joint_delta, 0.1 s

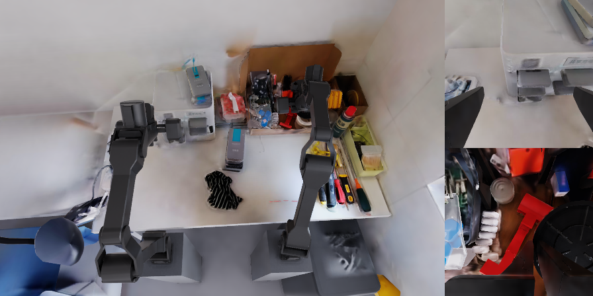R joints -11 125 115 -53 -5 -12, 523 -304 123, 45 0 -89, 3 -100 2, 3. L joints -1 70 74 -44 1 -1, 353 214 277, 77 -2 -64, -1 -100 2, 85. Camera -120 -2 940, 50 0 -87, -2 -100 -2

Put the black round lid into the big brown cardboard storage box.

R500501502500505498497 L500500500500500500501
